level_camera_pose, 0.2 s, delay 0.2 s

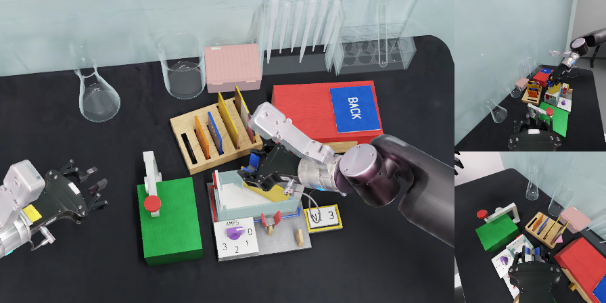R 45 954 417, -64 67 37, 50 0 86, 39. L -210 851 344, 63 42 65, 66 16 -74, 17. Camera 1084, 0 91 42, 100 0 0
R511738354436567537550500586039 L448713336563542565566516426017

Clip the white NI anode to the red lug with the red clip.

R512737353436567537550500586044 L448713336563542565566516426018
